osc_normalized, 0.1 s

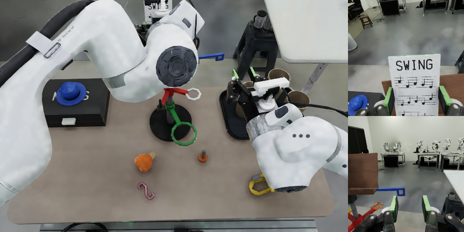R 502 -207 418, 99 15 0, 15 -99 -1, 45. L 593 28 515, 89 12 -45, 11 -99 -5, 74. Camera -1 -8 982, 54 0 -84, -2 -100 -1

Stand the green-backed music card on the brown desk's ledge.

[0.000, 0.000, 0.000, 0.000, 0.000, 0.000, -0.03, 0.011, -0.013, -0.018, -0.020, -0.030, 0.016, 0.23]
